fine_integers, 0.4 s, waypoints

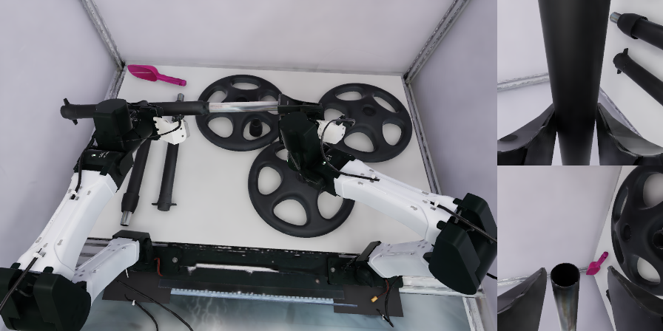R 358 -62 254, 97 -5 -25, -25 -14 -96, 61. L 345 302 237, 89 -19 -42, -44 -8 -89, 37. Camera -107 9 825, 46 2 -89, 6 -100 0
35787,-6188,25420,-14875,13468,-12104,6067,34550,30192,23671,-15519,16086,-11835,3687

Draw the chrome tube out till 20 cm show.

31491,-7340,27343,-14678,13275,-11602,7586,34750,29591,23576,-15565,16137,-12132,0
